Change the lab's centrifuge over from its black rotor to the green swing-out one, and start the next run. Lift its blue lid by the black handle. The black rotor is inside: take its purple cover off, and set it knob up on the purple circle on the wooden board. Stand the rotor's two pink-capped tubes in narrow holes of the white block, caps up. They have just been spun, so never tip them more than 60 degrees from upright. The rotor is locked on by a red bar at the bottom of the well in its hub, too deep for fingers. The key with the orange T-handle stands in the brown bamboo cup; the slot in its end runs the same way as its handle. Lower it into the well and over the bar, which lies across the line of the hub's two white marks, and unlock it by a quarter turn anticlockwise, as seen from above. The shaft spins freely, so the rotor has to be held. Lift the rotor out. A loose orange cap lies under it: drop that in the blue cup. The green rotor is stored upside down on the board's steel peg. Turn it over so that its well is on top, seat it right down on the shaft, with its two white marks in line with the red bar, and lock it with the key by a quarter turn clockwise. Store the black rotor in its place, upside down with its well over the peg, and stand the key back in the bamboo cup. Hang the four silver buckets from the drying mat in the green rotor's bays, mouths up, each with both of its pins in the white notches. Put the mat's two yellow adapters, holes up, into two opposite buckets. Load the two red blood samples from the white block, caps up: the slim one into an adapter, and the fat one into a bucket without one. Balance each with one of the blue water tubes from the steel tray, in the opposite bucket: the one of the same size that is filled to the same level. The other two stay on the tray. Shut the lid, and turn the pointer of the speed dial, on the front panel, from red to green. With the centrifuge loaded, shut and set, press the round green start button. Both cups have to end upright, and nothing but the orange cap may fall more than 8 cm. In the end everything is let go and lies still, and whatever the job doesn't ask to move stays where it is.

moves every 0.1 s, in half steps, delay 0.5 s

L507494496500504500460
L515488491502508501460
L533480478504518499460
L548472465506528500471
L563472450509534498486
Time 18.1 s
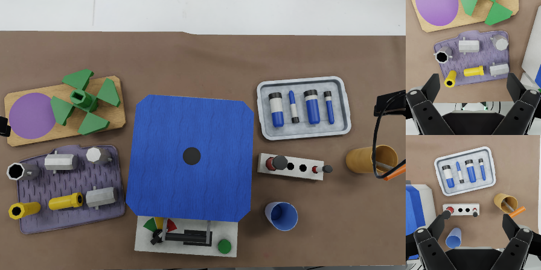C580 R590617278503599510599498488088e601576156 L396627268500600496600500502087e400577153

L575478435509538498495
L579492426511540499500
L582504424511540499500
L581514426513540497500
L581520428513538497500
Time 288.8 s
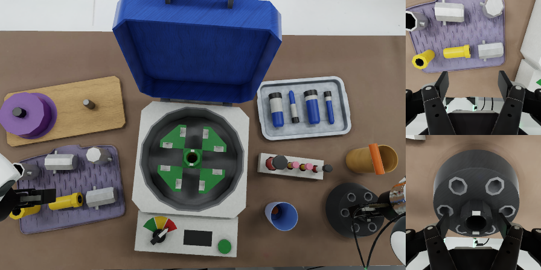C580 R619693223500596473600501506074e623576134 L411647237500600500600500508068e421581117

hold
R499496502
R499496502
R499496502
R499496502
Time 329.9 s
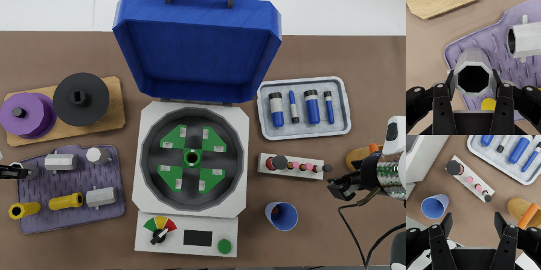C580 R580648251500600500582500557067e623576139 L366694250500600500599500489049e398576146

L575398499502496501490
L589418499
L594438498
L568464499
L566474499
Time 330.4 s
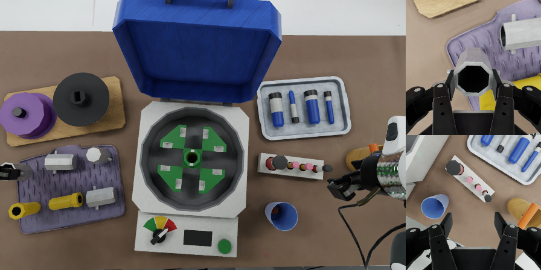C580 R580648251500600500582500557067e623576139 L369681249500600499599500488049e400576141

L568478499
L581476501
L591474501
L593472500
L594474498500496500490
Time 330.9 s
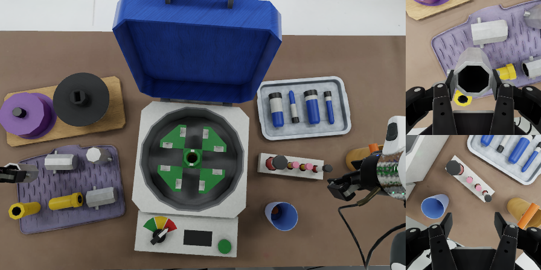C580 R580648251500600500582500557067e623576139 L384668248500600500599500489049e403576133

L592476497
L591478499
L593480500
L593482500
L593484500500494500490
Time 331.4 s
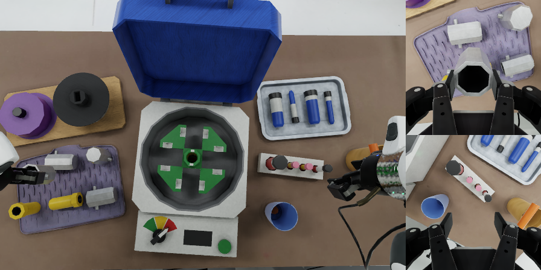C580 R580648251500600500582500557067e623576139 L399664248500600499599500489049e405576130

L593486500
L593486500
L595488502
L595490502
L596494505
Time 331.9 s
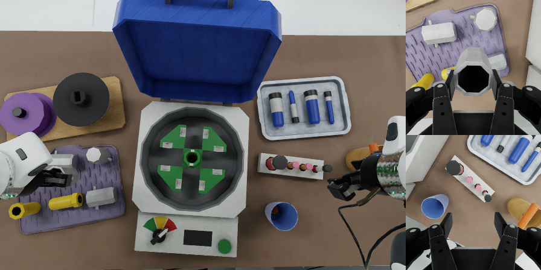C580 R580648251500600500582500557067e623576139 L417660246500600499599500490049e406576129

L597498507
L599500509
L602504512499496498490
L604506515497496497490
L605508517497496497490
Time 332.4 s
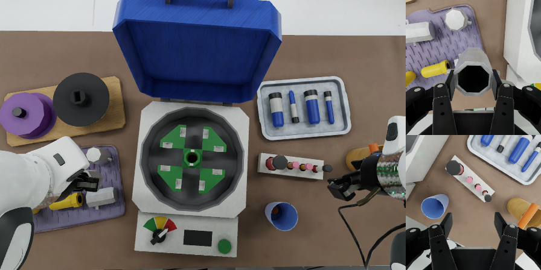C580 R580648251500600500582500557067e623576139 L435657244499600500600501491049e408576128

L605510517495496497490
L605512517495496497490
L605512517497496497490
L605514517
L605516517
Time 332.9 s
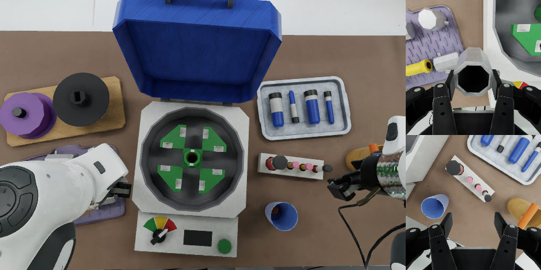C580 R580648251500600500582500557067e623576139 L451655242498600501600502491049e409576130

L603520519
L600524522
L595532525
L587536529500498500490
L572534531
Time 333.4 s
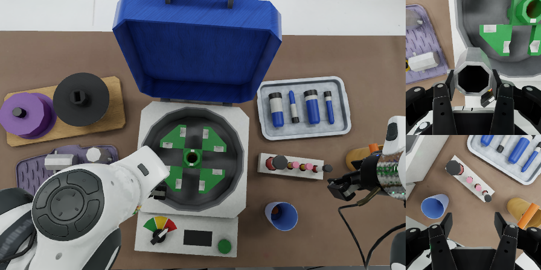C580 R580648251500600500582500557067e623576139 L469656241500600500600500493049e410576137

L560536532
L550538532
L542536530
L538534529
L530526527
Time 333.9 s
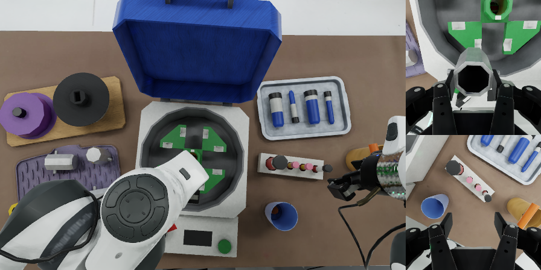C580 R580648251500600500582500557067e623576139 L484659239500600498600500493049e412577144

L526526527
L522526526
L522530526
L522534525
L522536525
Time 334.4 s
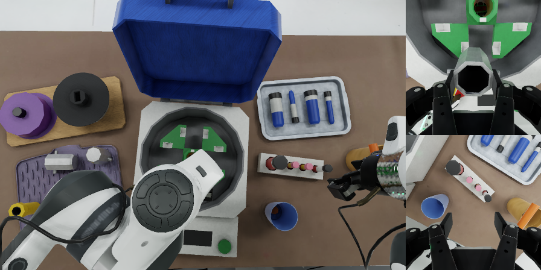C580 R580648251500600500582500557067e623576139 L489663240500600498600500493049e413578150

L519532524
L517528523
L515522522
L513520522
L513518522
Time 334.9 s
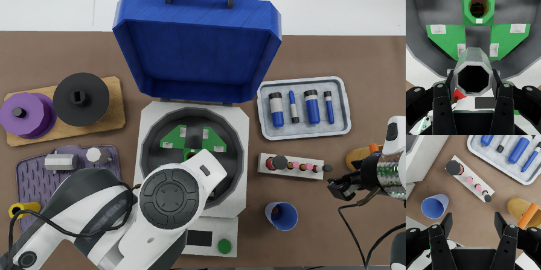C580 R580648251500600500582500557067e623576139 L491665240500600498600499494049e413578152

L513518522
L512518516
L510514511
L506506508
L503498505
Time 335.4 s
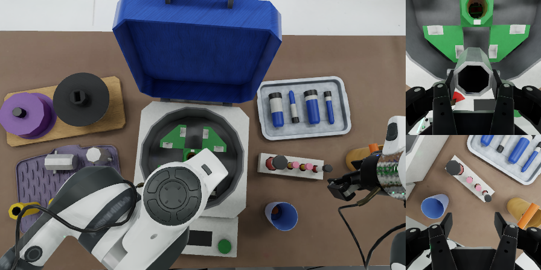C580 R580648251500600500582500557067e623576139 L491667241500600499600500494049e414579153

L501492502
L500492500
L499494498
L497498497
L495500497
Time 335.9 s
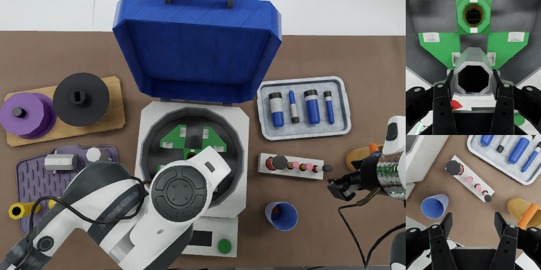C580 R580648251500600500582500557067e623576139 L493670243500600499600500494049e414579155

L495500497
L495500497
L495500497
L495500497
L497500497
L497498497
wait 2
L499504498
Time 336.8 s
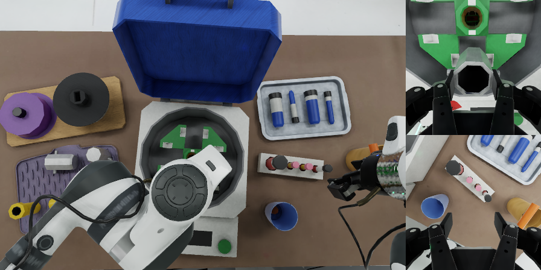C580 R580648251500600500582500557067e623576139 L493669243500600499600499494049e414579156

L499510498
L497512497
L497518497
L498524499
L500522500
L501524502
L505526505
L507526506
L505530505
L507532506
